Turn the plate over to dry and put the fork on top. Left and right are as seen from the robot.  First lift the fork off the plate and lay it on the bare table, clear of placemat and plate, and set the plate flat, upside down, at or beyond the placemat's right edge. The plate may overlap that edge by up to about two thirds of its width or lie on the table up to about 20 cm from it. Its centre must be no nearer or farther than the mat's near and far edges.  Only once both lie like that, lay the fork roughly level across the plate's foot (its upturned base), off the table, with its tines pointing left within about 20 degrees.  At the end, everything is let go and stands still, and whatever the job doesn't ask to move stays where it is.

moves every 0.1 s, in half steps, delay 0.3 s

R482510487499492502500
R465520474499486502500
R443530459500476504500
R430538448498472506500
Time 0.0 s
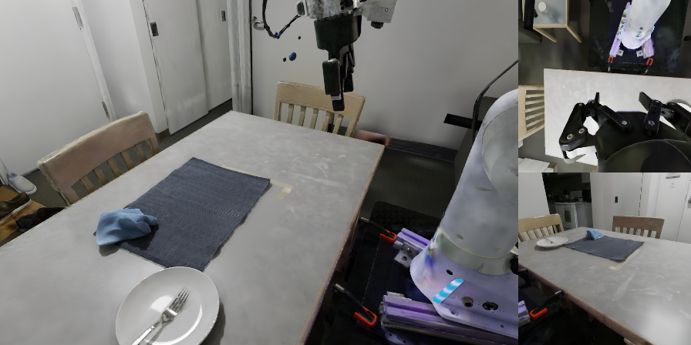C534 R544556395527596500459512410088e623472327

R423542443498468506500
R445532458496476505500
R445530458496476505500
R441532457493474506500
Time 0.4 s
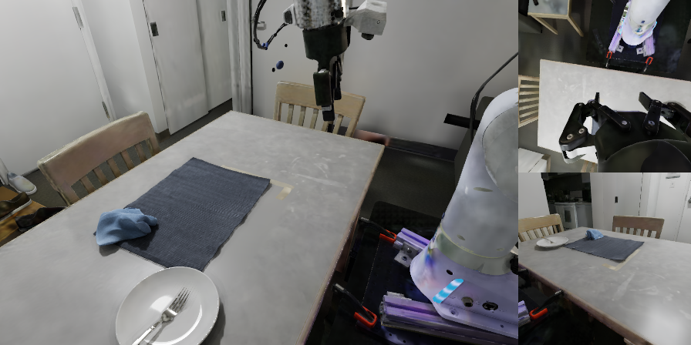C534 R537560390525597504468512406088e622472329

R431536451495470507500
R443530457496474505500
R442532455494474504500
R437534453494472504500
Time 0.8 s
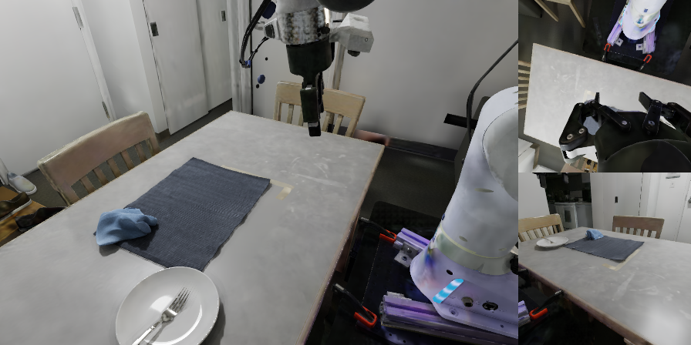C534 R528565384522597507479511403088e619470331

R430538448494470504500
R443530457494476504500
R440532456494474504500
R436532455494472504500
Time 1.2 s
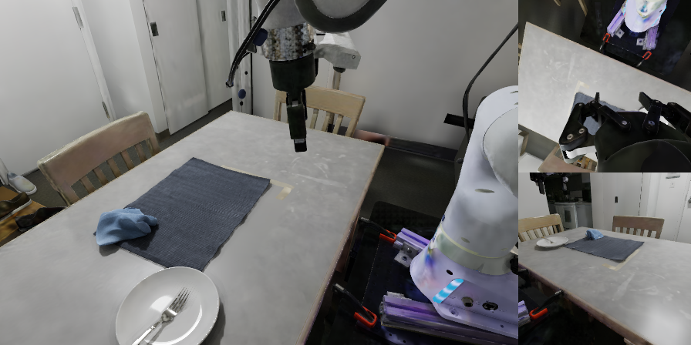C534 R519570378519598509492511401088e615469334

R425534449494470504500
R440526456493476502500
R436528455493474502500
R430528454492472504500
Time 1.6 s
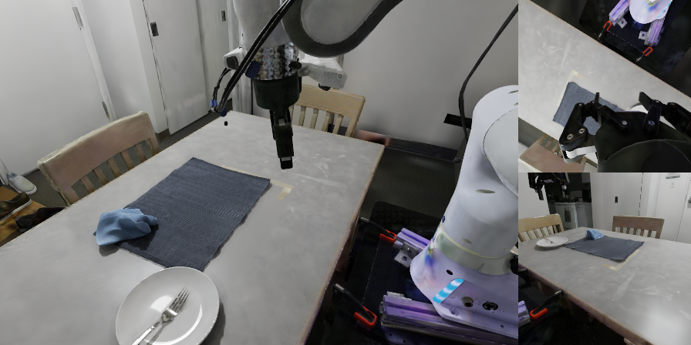C534 R511575372515598511504510401088e610468336

R421532449492470504500
R435526456493476502500
R433528456493476502500
R430530453493472502500
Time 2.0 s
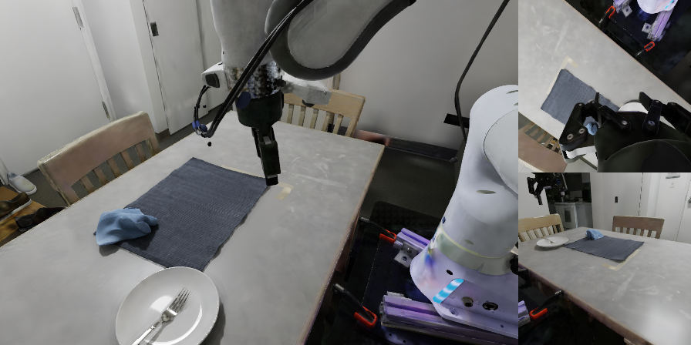C534 R503580365512599511517509402088e603467338

R422534447490470503500
R435528456493476502500
R433530456493476502500
R428532454493472502500
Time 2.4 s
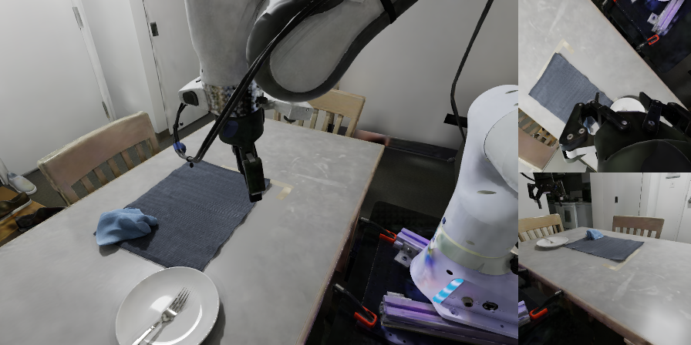C534 R494585359509599511529508405088e595467340

R422534447493468502500
R435528456494474500500
R433532458494474500500
R426534457493472502500
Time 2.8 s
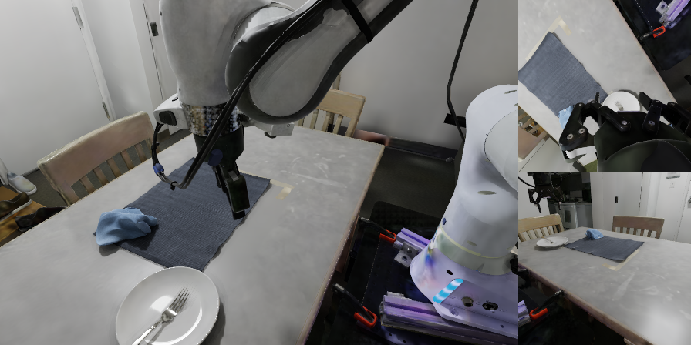C534 R485590352506599510540507409088e586467341

R419536453493468502500
R434530460496474500500
R432534460496474500500
R428536458496472500500
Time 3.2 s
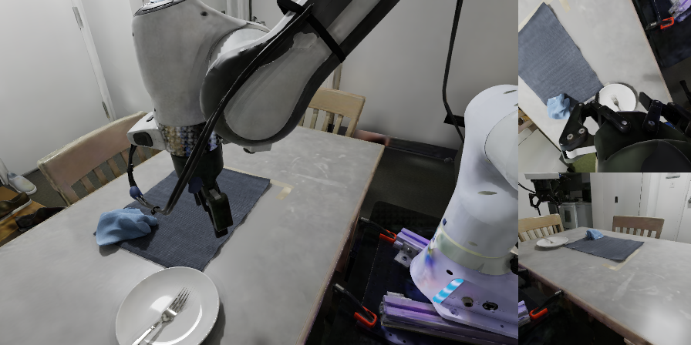C534 R476594346504600508552504414088e577469342

R421540455495468502500
R432534464497474501500
R430540463497472501500
R427542460496470500500
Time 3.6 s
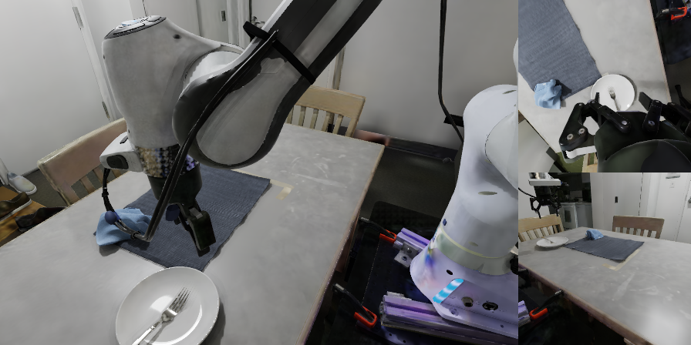C534 R468600339503600505562503421088e568472343

R424546457495468502500
R434538465495474502500
R441538469497476501500
R448534474497478501500
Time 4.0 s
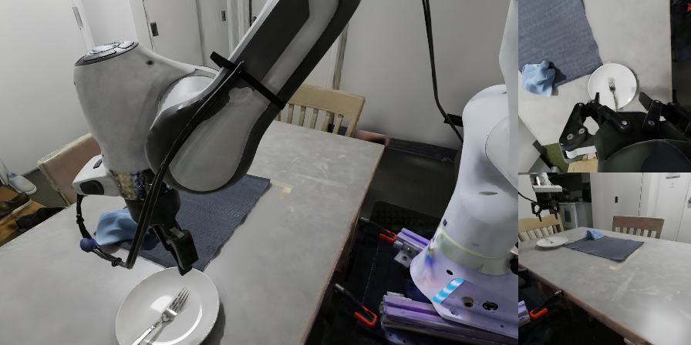C534 R460605333502600504571501430088e559476344

R451530477497480501500
R455526479497482501500
R459522483499484502500
R465518485499486502500
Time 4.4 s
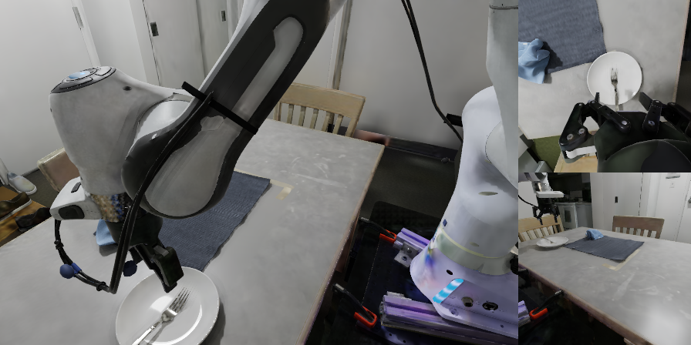C534 R453611328501600502578500437088e551481344

R471514487499488502500
R473512488499488502500
R474512488499488502500
R474512488499488502500
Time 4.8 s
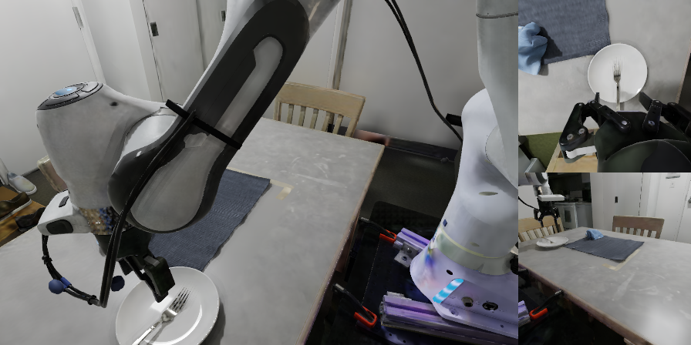C534 R449615326501600501581500442088e546484344

R478508492499490502500
R481506495499492502500
R482502496500494500500
R486500497
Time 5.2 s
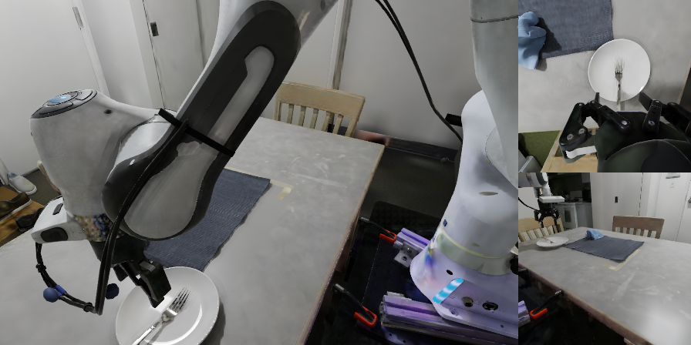C534 R447616325501600500583500445088e544486344

R488498498
R490498498
R493500497
R496500499
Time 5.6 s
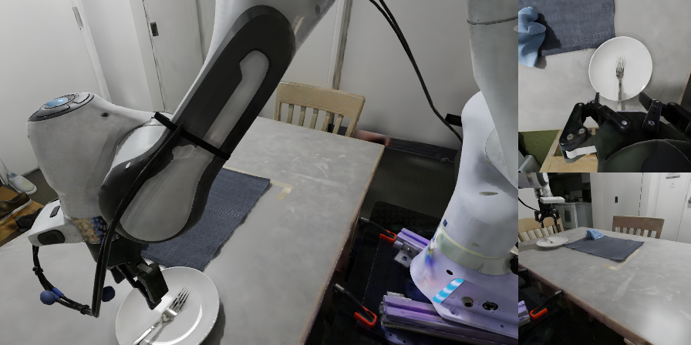C534 R446617324500600500584500445088e543487345

hold
hold
hold
hold
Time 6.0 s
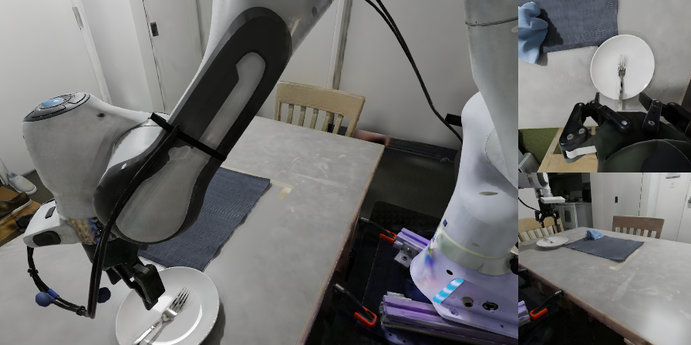C534 R445617324500600500585500447088e543487345

hold
hold
R509514493500500500460
R516530487499498502460
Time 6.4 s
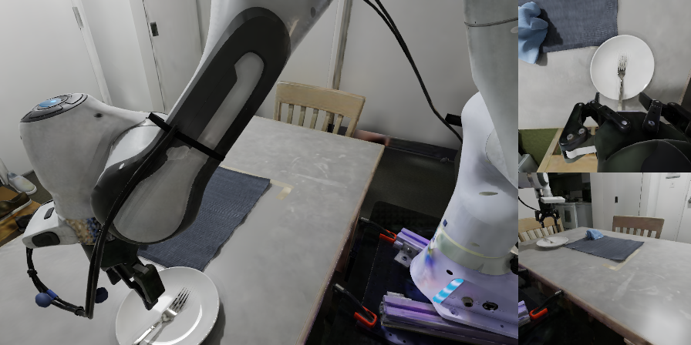C534 R445617324501600500585500447088e542488344

R522554481499498502460
R524568477499498502462
R520566480500500504471
R511560487500502504481
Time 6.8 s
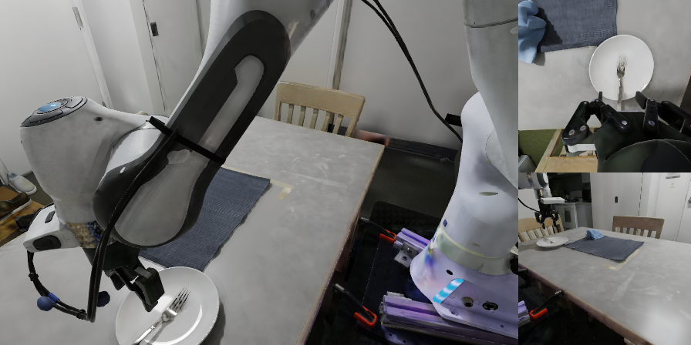C534 R446619323501600500585499448071e542488344

R507550494500504504491
R503540499500506504500
R499534502500506506500
R497528501500506506500
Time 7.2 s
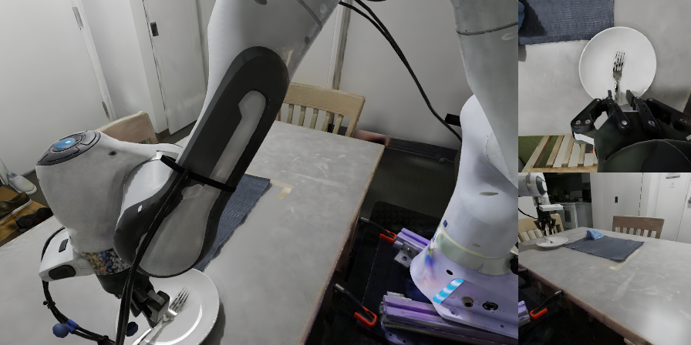C534 R449628320503600500587498451038e539491344

R497524501500506506500
R498522499500506504500
R498522499502506505500
R498522499502506505500
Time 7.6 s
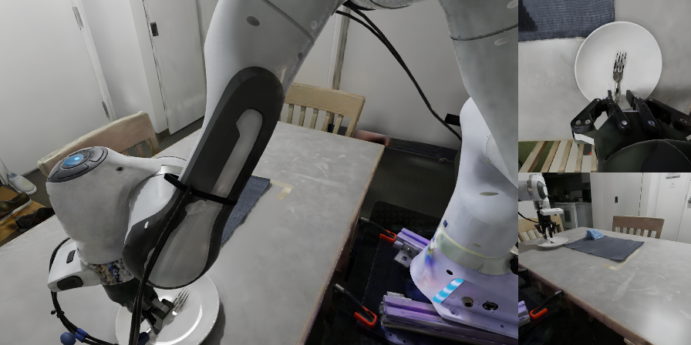C534 R449633320503600500587498452038e537493344

R496516499500506506500
R494512500500506506500
R493506502500508506500
R495504502500508506500
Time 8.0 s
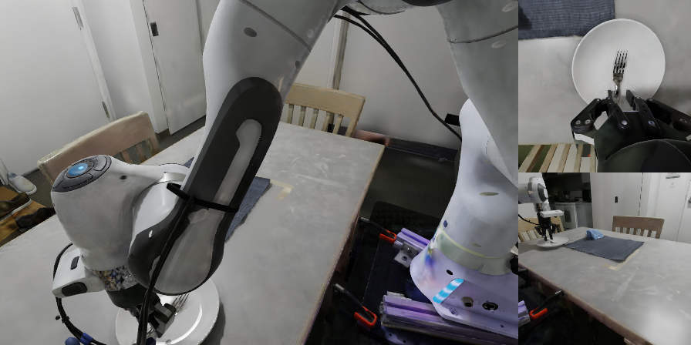C534 R450636319503600500588498452038e535495344

R495502502500508504500
R496502500500506504500
R497502501500506504500
hold
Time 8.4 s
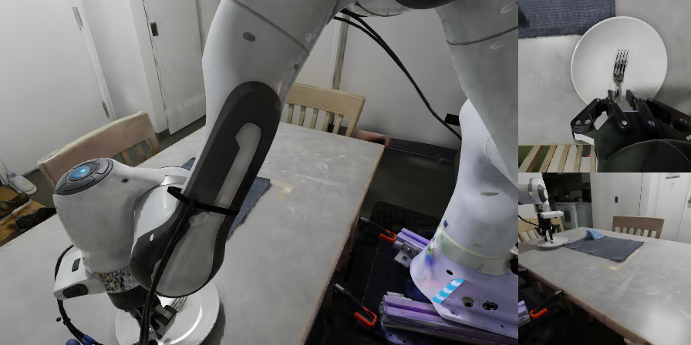C534 R450636319502600500588498452038e535495344

R504502501
R504502501
hold
hold
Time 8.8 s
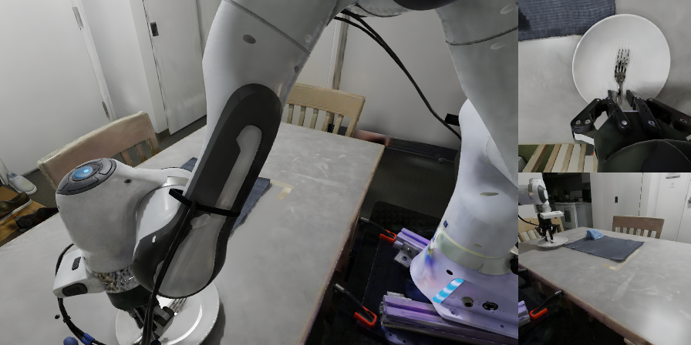C534 R449637319500600500586500449038e535495343

hold
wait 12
R502496501500498500461
R502498501500498500461
R502498501500498500464
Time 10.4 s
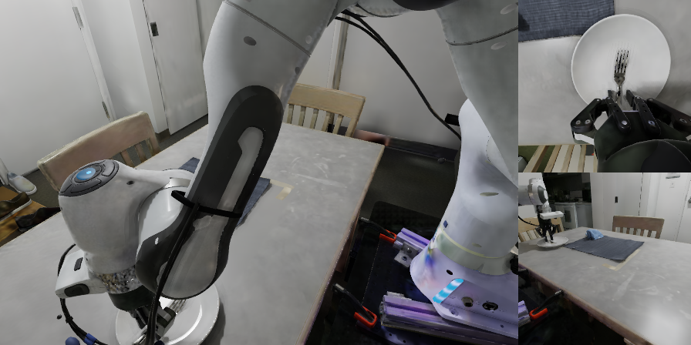C534 R449637320500600500586500449038e535495343

R503498499500500500474
R503500499500500500483
R503500499500500500493
R501500498500500500493
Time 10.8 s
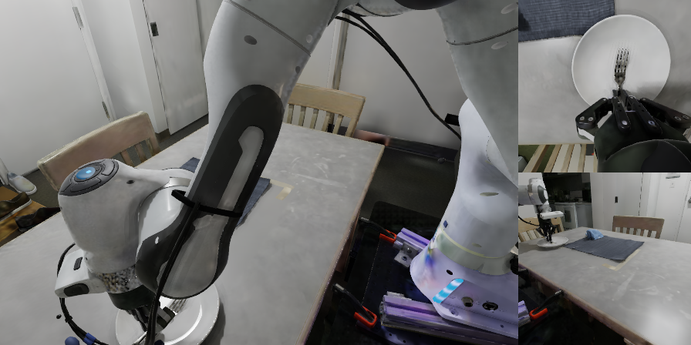C534 R449637320500600500586500449012e535495343

R500500500500500500493
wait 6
R500478500
R500458500
R513430511501514498493
R530412524501530496493
R553422541500542494493
R571438556500548494493
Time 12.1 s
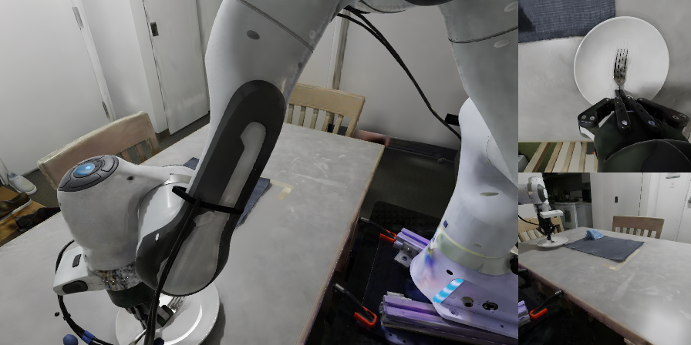C534 R448634320499600500586501449007e537493343

R570462554500540494493
R574482558500542494493
R574494558498544495493
R565498550497538497493
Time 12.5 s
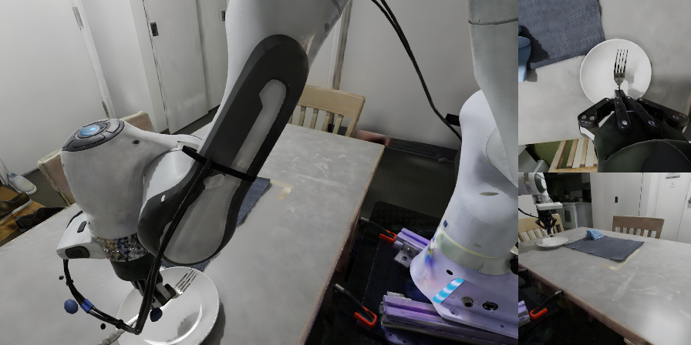C534 R453624325499600502576502435007e544486343

R563498554498540499493
R564498556498544499493
R557496547498540499493
R558496550498540499493
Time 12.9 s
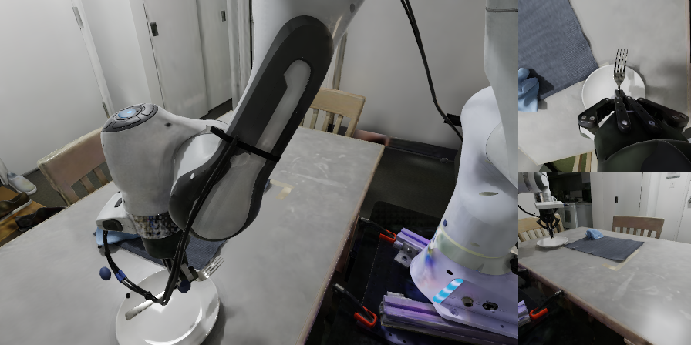C534 R463623335502600503563501422007e550481345

R561496553498542499493
R553496548498538499493
R558496551498540499493
R559496554498544499493
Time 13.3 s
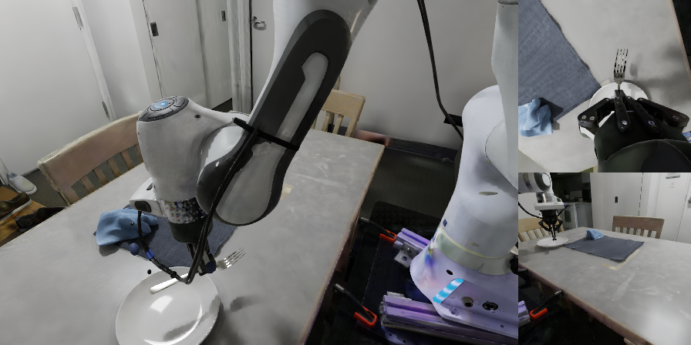C534 R472624343503600503547501412007e555478346

R553496548497540501493
R556496551497540501493
R559496554498542499493
R551496547498538499493
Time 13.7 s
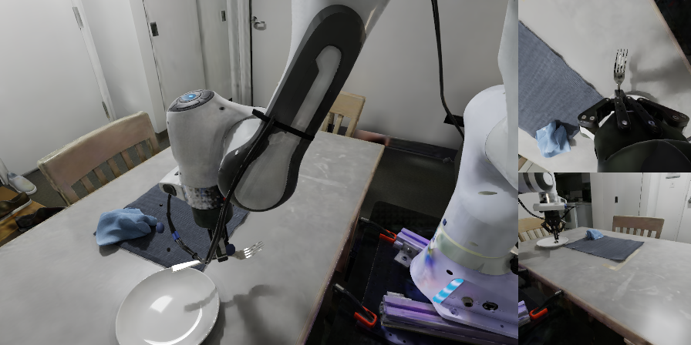C534 R481624352505600503529501404007e560476347

R553496552498540499493
R556496555497544501493
R548496548497540501493
R553496552497540501493
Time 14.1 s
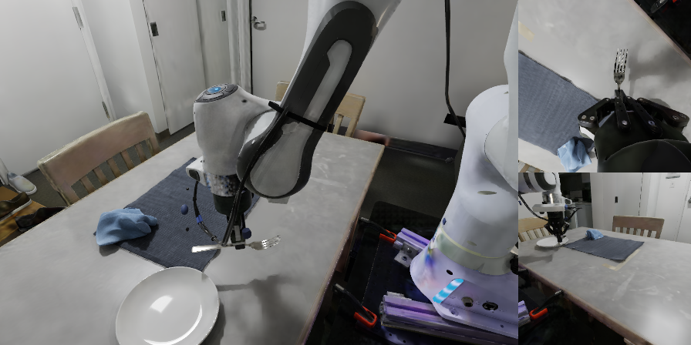C534 R489625360506600502512501401007e564474349

R556496555498542499493
R548496548498538499493
R551496553498540499493
R554496556497544501493
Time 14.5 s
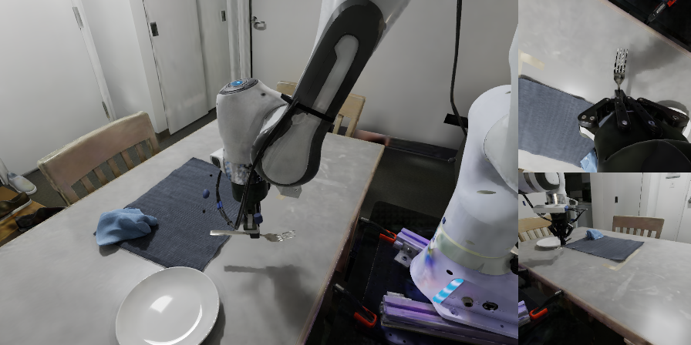C534 R498625369507600500493501400007e568472350

R546496549497540501493
R551496553497540501493
R554496556498542499493
R546496549500538500493
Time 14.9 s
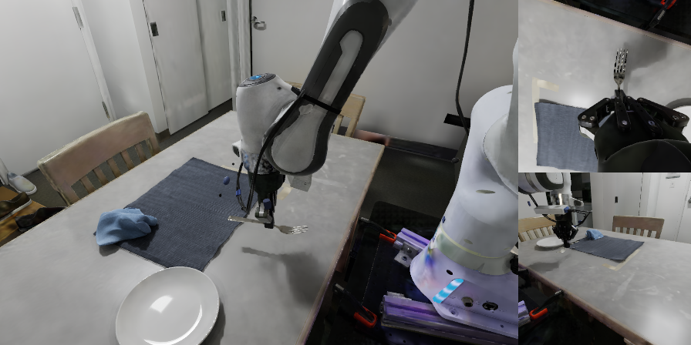C534 R507626377508600499474501403007e571471352

R548496554500540500493
R551496558497544501493
R547496552497538501493
R549498557497540501493
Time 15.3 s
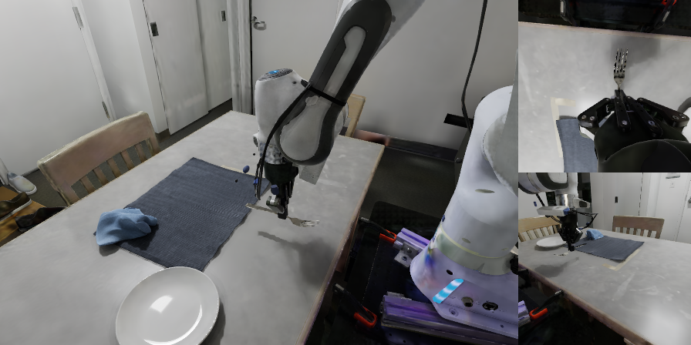C534 R515626386509600497457501410007e574471354

R552500560497544501493
R545500551499538502493
R544514553498540499493
R541522550498540499493
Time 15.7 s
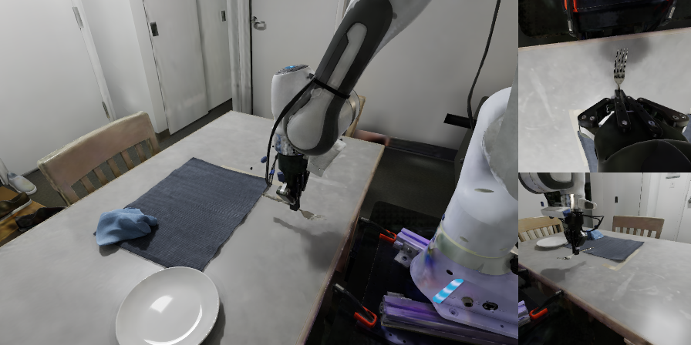C534 R524626394508599495440501420007e577470356

R538530546498538499493
R525542537498532499493
R514548526498526499493
R504550518498520499493
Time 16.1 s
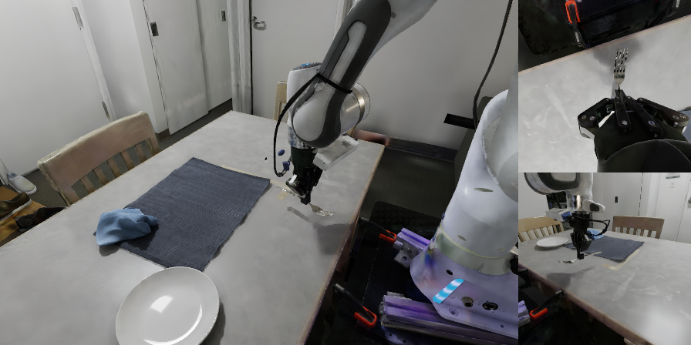C534 R532628401507599493427500432007e578470358

R499546515499516497493
R494540515499512497493
R492536516498510499493
R489532517498510499493
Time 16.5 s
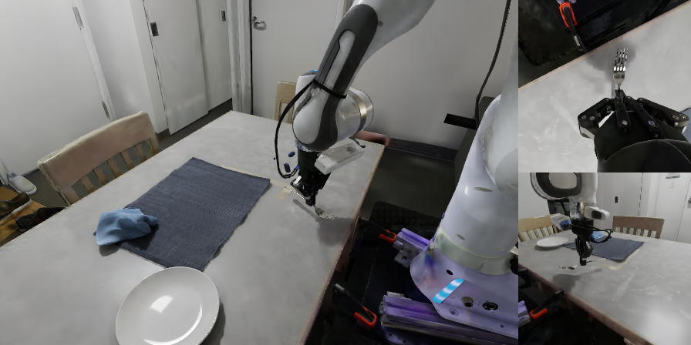C534 R536633404506599491419500442007e574472361

R489532517498508499493
R489530517498508499493
R490526515497506501493
R489522513
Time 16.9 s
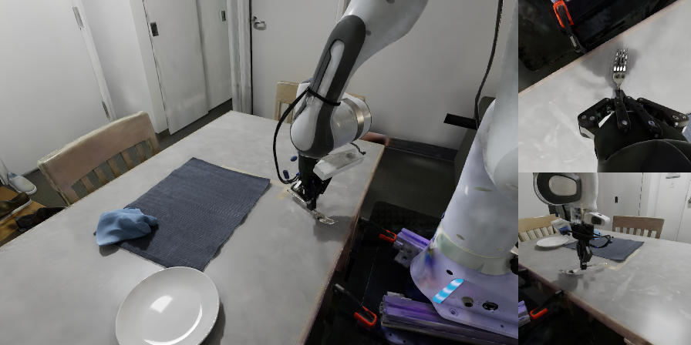C534 R536636404507599491416501446007e570474364

R489516513
R489512513
R489510513
R489510513
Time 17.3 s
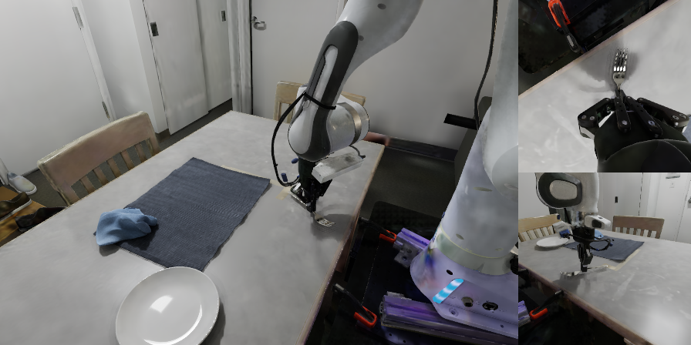C534 R536639404507599491414501448007e568475365

R491510512
R495510507
R497506503
hold
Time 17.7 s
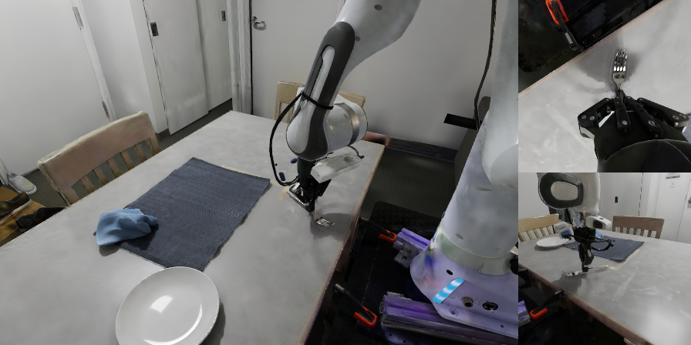C534 R535639405506599490414500448007e568476366

hold
R501496498
R501496496
R501496496
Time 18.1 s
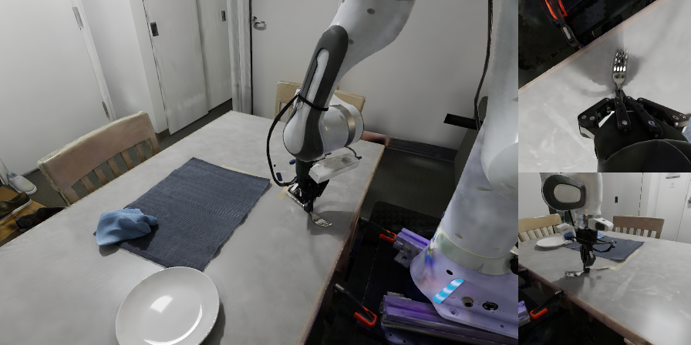C534 R535641406506599490414500448007e566477367

R501496496
R501496496
R501496496
R501496496
R501496496
R501496496
R501496496
R501496496
R501496496
R501496498
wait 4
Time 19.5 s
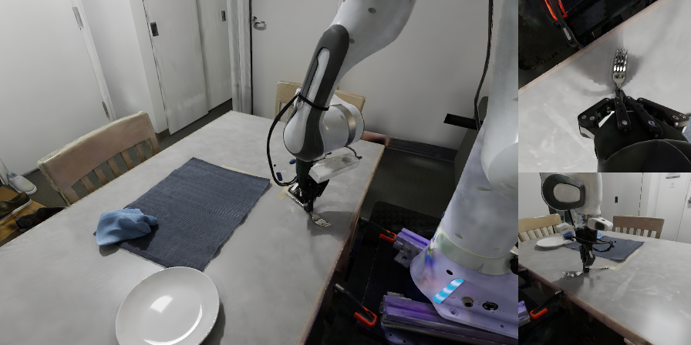C534 R535640406506599490414500448007e566477367

hold
R502500501501500498531
R502498501503500499531
R502488501503500499530
R502476501503500499521
